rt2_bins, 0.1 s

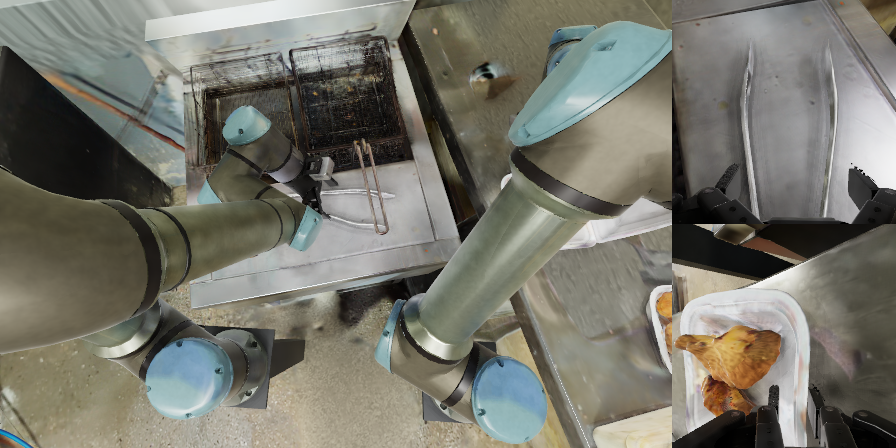R 468 -453 34, -61 -9 -79, 78 9 -62, 26. L 391 54 26, -6 -46 -88, -99 12 1, 87. Camera 75 0 759, 33 5 -94, 5 -100 -3

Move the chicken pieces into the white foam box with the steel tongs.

0 135 129 140 128 128 128 166 128 131 149 128 128 128 1
